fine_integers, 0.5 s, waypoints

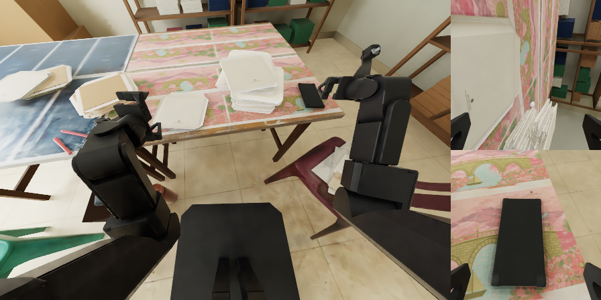R 635 -385 99, 82 -5 -56, -6 -100 0, 99. L 527 256 118, 94 -6 -34, 35 -1 94, 99. Base. Camera 218 24 405, 48 0 -88, -2 -100 -1
63454,-38532,9936,27514,-796,14529,9920,52709,25561,11807,14864,14197,9744,9893,0,0,0

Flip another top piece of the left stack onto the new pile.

63458,-38529,9921,27533,-782,14502,10000,63820,40730,13078,13110,17186,11450,9997,-7,18,-2
